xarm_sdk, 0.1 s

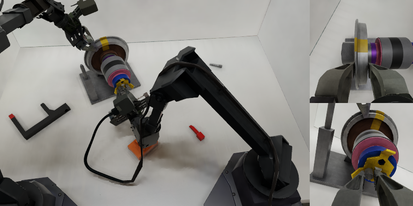R 362 48 102, 95 31 1, 29 -91 30, 11. L 516 125 182, 14 -47 -87, -95 -30 1, 23. Camera -119 -3 715, 56 -8 -83, -15 -99 -1
right.set_servo_cartesian([362.0, 47.5, 101.8, 88.0, -72.3, 109.7])
right.set_gripper_position(144)
left.set_servo_cartesian([515.5, 124.9, 181.5, 179.4, -29.3, -72.3])
left.set_gripper_position(291)

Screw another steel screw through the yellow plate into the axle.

right.set_servo_cartesian([362.0, 47.2, 101.6, 88.0, -81.5, 110.3])
right.set_gripper_position(0)
left.set_gripper_position(6)
